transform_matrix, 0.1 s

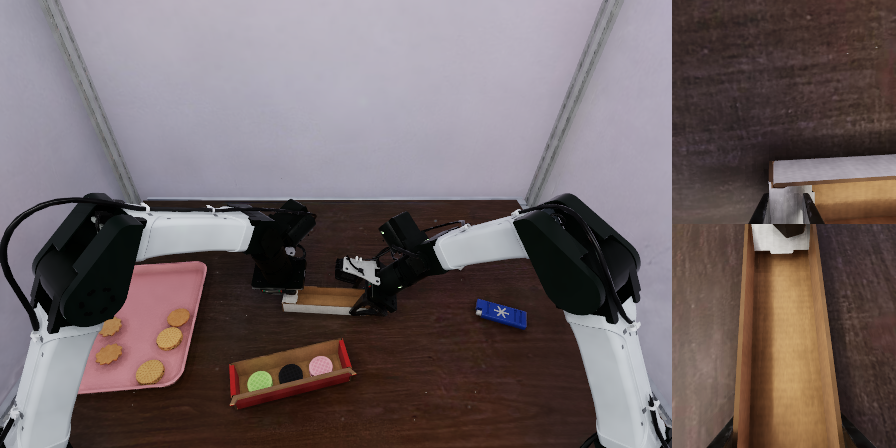R 360 -44 15, 6 68 -73, 100 -7 2, 52. L 377 101 33, 29 -10 -95, -9 -99 8, 20. Camera -161 -2 665, 77 0 -64, 0 -100 0
right matrix: 0.038 0.997 0.063 0.360 0.728 -0.070 0.682 -0.044 0.685 0.020 -0.728 0.015; gripper: 0.052
left matrix: 0.952 -0.092 0.292 0.377 -0.065 -0.993 -0.102 0.101 0.299 0.078 -0.951 0.033; gripper: 0.020

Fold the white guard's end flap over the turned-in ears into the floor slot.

right matrix: 0.052 0.997 0.055 0.359 0.734 -0.076 0.675 -0.046 0.677 0.005 -0.736 0.014; gripper: 0.050
left matrix: 0.960 -0.082 0.269 0.367 -0.077 -0.997 -0.029 0.103 0.271 0.007 -0.963 0.022; gripper: 0.010
